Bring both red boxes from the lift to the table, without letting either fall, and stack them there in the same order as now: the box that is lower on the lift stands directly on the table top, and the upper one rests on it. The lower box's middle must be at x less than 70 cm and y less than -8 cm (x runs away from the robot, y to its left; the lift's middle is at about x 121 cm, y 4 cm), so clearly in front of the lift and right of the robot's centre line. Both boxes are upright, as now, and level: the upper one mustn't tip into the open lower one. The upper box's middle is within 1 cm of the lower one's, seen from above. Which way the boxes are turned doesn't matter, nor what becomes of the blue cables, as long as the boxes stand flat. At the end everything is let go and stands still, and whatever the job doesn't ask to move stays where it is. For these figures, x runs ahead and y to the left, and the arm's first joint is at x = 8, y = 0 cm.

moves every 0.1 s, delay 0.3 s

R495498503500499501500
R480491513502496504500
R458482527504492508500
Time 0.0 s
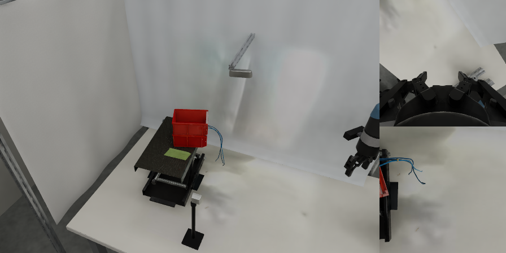C538 R660712445500600498590501543085

R434474541506488512500
R414468552507484515500
R396465560509481518500
R381464564512478520500
R370467565514476522500
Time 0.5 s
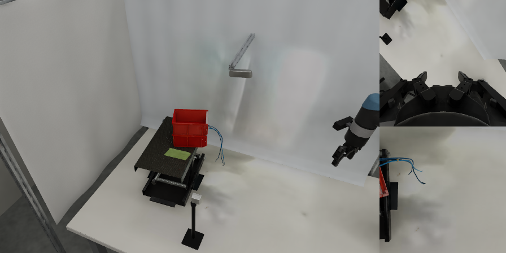C538 R643705456488599503585508553085

R364471562516474522500
R362478556517473522500
R364485548519473522500
R372493538519474521500
R384500528520476520500
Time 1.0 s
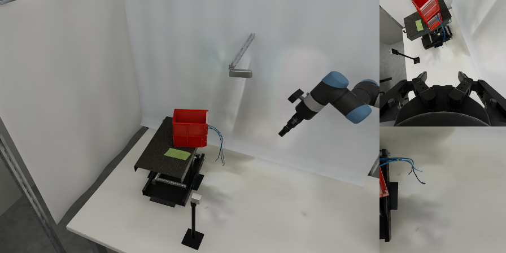C538 R587689485454588512555517582085

R398507519519479518500
R414511511517481516500
R432513505514485512500
R451513500511488509500
R471510499507493505500
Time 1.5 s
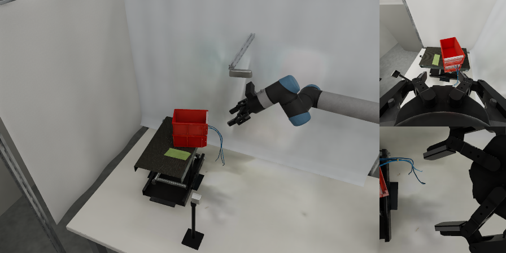C538 R533686500424564513517501599085

R487507498503497502500
R496504499
R499504499
R500504499
R500504499
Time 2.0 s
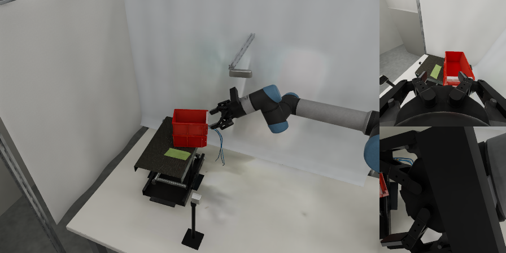C538 R517689501416553510504488599085

R500504499
R500503499
R500503499
R500502500
R500502500
hold
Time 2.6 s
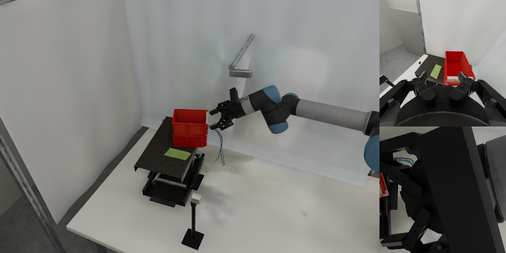C538 R516689501416553510504489599085

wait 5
R495502502499501500460
R491503504499501500460
R487504506500502499460
R487504506500503499465
R486503506500503499480
R487503505500503500491
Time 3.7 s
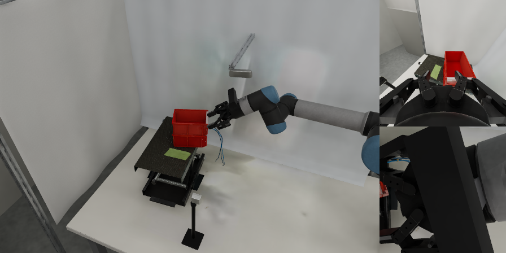C538 R515691502416554510505489599059

R487504504
R487505504500502500500
R487506503
R487506503
R488508501
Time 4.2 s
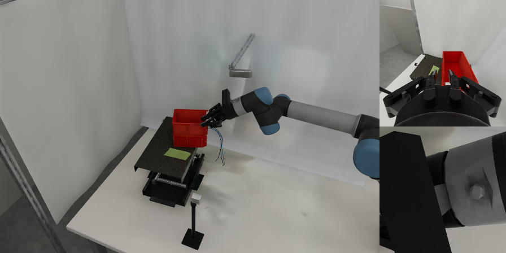C538 R509693504417554513509489599032

R489507501
R493505500
R493503501
R493504501
R494503501
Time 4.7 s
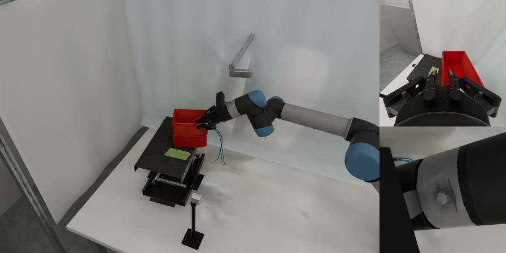C538 R504697505417555514509489599032

R496503500
R496502500
R496501500
R498499500
hold
